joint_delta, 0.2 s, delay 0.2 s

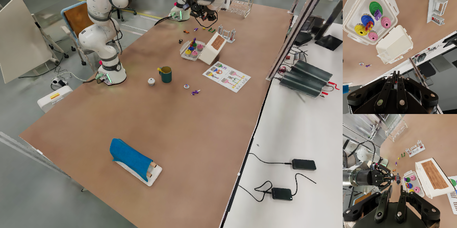R joints -7 27 49 -92 27 110 -38, 447 -27 331, -42 56 -71, 77 -20 -61, 30. L joints 15 4 -74 -130 86 146 96, 416 32 283, 77 -22 -60, 49 80 34, 7. Camera 861 -1148 858, -32 50 -81, 86 50 -3

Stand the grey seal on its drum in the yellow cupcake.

R501535502517509485491500 L500500500500500500503493
